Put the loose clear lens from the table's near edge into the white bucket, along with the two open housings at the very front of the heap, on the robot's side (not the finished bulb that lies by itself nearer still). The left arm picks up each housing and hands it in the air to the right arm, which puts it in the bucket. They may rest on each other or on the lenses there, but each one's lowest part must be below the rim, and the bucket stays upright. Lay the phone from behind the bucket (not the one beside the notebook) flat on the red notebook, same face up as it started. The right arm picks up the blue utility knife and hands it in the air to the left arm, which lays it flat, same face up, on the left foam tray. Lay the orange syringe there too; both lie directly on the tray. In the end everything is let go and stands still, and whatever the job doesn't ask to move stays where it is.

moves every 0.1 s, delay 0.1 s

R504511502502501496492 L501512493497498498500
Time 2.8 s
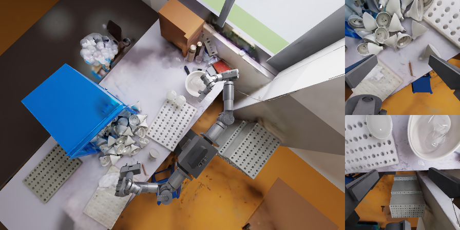C584 R562792323500600499565501576080e605768362 L407793175479595522597518515080e389780120

R509521504504501492492 L501523485493497496496
R514535505506502488481e507503500 L503537476489495494487e503509469
R517544506508503484483e507504500 L504547470487493492490e504511460
R522547507509503482479 L501550465486491492488
R523550505508503482483 L503552465485492491490
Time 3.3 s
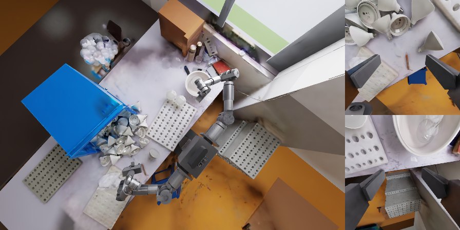C584 R568809326520598508567480571053e607771362 L409810165488599505597511520067e390785109

R524551503507503483480e496515500 L505553465485493490488
R524550501507502483484e495512499 L506554465485492491489e510519469
R527548501508503483483 L506553466485492491488e511515470
R527548498507502484486 L504550465485493491490
R527546496506502484487e488518498 L504540472488494493492
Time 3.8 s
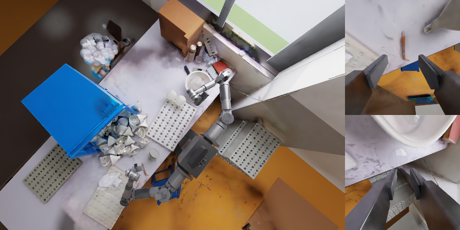C584 R580833328548586518562452562021e604781362 L412835150503598481595503530047e394796096

R526544495506502485491e486513497 L504530478490495494494
R520533498505501489491 L502515488494498497500
R515525497503501491493 L500504495
R508513498502500495500
R501503498e494493500
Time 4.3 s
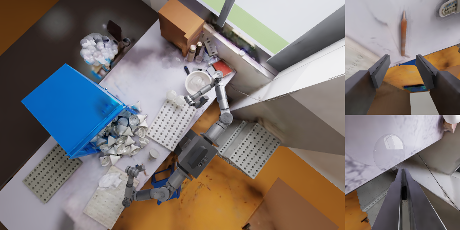C584 R592854327567570524551433554000e599791361 L413848142512594469593500536040e397801092

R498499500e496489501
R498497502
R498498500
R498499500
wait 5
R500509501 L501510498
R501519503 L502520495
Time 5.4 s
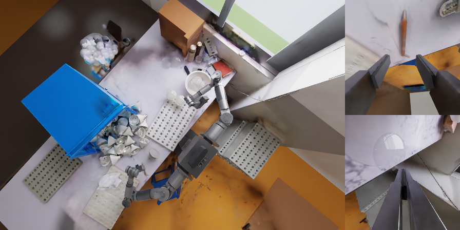C584 R593856327568569525550432554000e597790361 L413849141512594469593500536039e397801091

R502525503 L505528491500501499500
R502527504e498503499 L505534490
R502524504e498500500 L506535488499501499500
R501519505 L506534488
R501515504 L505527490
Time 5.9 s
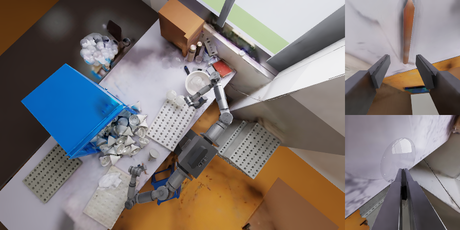C584 R593867329568569525550432554000e597792361 L414863138512594469594499534039e401806085

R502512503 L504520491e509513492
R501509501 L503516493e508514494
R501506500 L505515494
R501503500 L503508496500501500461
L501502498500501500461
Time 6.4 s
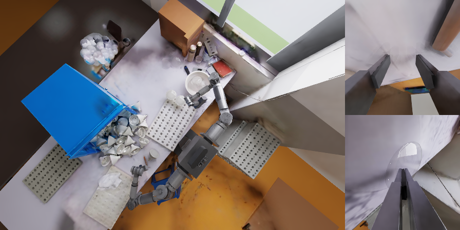C584 R593873330568569525550432554000e597794360 L416874134512594469594499534029e405811080

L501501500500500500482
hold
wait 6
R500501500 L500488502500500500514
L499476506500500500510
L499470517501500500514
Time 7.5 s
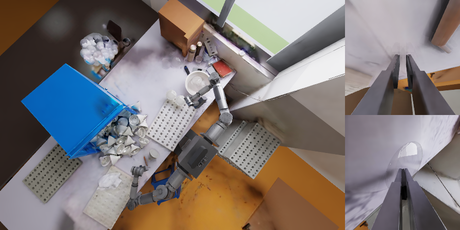C584 R593874330568569525550432554000e597794360 L416872134512594468594499534010e405811082

L502468525502500499511
L504475535503499498510
L506483541503499497507e488507542
L506487537503500497506e491506538
L506490532503500498505
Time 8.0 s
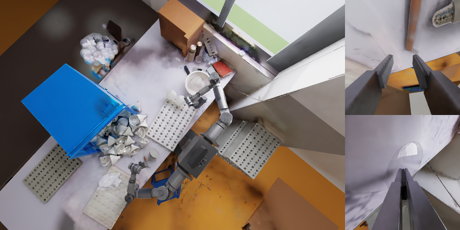C584 R593874330568569525550432554000e597795360 L419859149517594471593494535031e399811096

L503495517
L501499505
hold
hold
L501509498
L502518495
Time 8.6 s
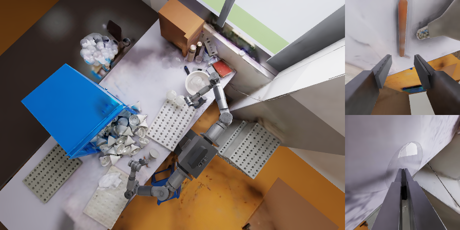C584 R593874330568569525550432554000e597795360 L420857155518595473593493535034e397811103

L503525492
L504529490499501499500
L505525490
L505520492
L504516494
